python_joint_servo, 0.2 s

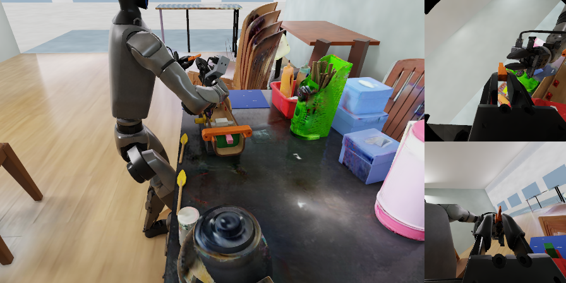R joints -44 -39 55 5 87 -6 62, 220 43 249, -9 87 48, 83 33 -45, 17. L joints -4 64 -33 -9 31 -47 48, 204 92 238, 52 -72 46, -20 -63 -76, 13. Camera -124 -886 519, 33 78 -54, 92 -39 0
right.servo_j([-0.771, -0.687, 0.957, 0.079, 1.522, -0.099, 1.083])
right.gripper.move(0.017)
left.servo_j([-0.068, 1.121, -0.571, -0.164, 0.544, -0.815, 0.835])
left.gripper.move(0.013)

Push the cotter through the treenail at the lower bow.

right.servo_j([-0.758, -0.746, 0.941, 0.068, 1.452, -0.177, 1.072])
right.gripper.move(0.018)
left.servo_j([-0.068, 1.118, -0.566, -0.166, 0.544, -0.818, 0.844])
left.gripper.move(0.000)
